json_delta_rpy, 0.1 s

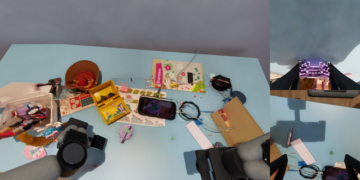R 294 -173 149, -1 1 -100, -3 100 1, 89. L 406 283 13, 11 46 -88, -97 24 0, 42. Camera 277 49 597, 49 -2 -87, -2 -100 1

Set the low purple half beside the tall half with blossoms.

{"left": {"position": {"x": -0.5, "y": -0.5, "z": 0.2}, "grip": 0.40}}
